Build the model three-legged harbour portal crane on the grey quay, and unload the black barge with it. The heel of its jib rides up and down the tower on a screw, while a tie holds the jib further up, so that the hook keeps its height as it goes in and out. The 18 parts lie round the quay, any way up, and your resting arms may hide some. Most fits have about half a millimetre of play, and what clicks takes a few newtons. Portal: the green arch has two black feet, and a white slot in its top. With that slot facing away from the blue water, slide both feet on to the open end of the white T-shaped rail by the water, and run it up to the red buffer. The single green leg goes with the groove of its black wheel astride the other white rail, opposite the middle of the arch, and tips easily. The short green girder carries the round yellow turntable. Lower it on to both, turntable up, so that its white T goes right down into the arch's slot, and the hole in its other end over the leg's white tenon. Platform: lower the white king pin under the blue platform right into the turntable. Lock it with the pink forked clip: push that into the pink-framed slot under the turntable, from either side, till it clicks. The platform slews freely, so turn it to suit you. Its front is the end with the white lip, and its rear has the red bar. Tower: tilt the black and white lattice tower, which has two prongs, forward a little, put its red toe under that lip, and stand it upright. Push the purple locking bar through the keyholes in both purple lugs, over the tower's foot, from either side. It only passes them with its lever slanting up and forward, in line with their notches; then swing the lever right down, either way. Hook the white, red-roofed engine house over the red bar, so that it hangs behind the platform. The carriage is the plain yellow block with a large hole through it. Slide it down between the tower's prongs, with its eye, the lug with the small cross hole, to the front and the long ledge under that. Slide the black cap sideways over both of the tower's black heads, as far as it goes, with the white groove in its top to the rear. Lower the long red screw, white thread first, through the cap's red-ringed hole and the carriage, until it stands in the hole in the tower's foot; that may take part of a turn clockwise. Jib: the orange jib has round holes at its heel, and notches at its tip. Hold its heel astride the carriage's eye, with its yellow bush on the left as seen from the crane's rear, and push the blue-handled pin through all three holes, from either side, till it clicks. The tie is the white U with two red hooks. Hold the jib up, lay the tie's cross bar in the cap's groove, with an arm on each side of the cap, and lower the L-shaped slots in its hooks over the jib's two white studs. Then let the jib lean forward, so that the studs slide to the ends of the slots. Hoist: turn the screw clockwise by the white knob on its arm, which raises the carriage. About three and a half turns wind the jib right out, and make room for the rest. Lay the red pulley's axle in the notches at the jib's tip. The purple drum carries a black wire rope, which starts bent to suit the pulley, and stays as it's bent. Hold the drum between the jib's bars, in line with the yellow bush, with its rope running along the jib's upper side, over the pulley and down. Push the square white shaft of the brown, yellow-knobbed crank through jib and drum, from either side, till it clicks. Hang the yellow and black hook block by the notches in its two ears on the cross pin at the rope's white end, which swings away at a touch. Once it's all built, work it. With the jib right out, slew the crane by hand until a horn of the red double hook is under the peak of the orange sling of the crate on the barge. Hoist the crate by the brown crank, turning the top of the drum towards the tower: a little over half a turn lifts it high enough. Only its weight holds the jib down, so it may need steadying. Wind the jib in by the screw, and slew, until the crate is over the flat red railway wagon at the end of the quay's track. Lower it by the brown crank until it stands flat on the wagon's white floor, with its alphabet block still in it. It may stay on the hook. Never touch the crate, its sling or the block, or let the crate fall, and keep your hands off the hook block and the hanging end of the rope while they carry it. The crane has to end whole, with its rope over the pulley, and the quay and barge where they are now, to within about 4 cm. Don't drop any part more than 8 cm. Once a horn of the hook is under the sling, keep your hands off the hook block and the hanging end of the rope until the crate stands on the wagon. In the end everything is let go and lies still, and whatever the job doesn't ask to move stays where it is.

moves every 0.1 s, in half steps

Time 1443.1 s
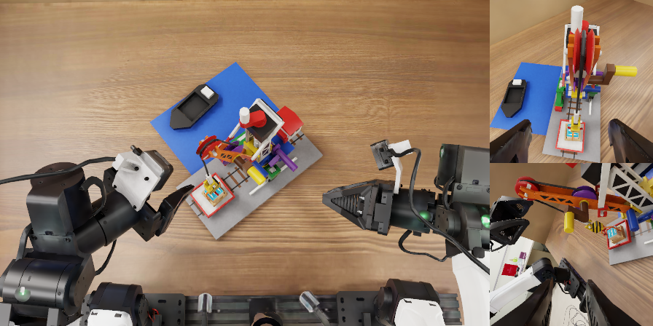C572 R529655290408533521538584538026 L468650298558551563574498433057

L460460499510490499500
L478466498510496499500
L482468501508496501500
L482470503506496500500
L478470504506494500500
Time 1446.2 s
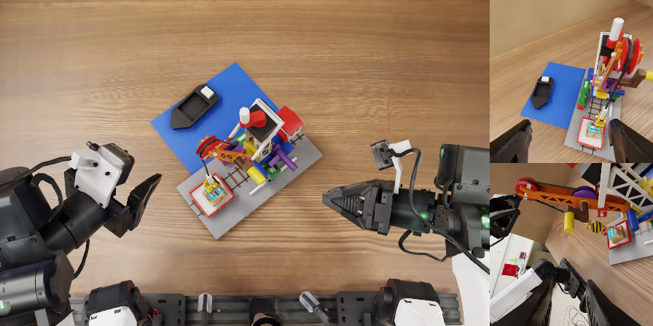C572 R529655290408533521538584538026 L457644300549549573583501444057

done
